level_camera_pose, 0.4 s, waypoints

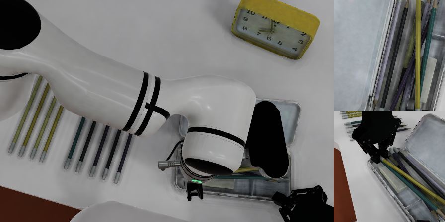R 189 727 95, -59 67 45, 60 0 80, 0. L 37 721 132, -3 100 3, 13 4 -99, 13. Camera 752, 0 94 33, 100 0 0
R547682274441567545560500580000 L509680283497600503513504401013

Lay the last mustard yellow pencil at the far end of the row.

R547682274441566546561499580000 L509680283497600504513504401003
